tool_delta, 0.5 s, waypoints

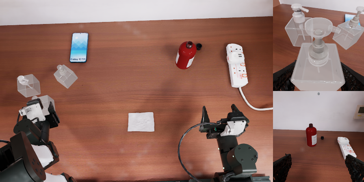R 261 713 237, -6 8 99, 100 -2 6, 88. L -370 834 287, -24 41 88, 96 -1 26, 60. Camera 899, -1 92 39, 100 1 0

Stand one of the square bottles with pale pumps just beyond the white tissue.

R504498500501498504500 L513580482462503517489
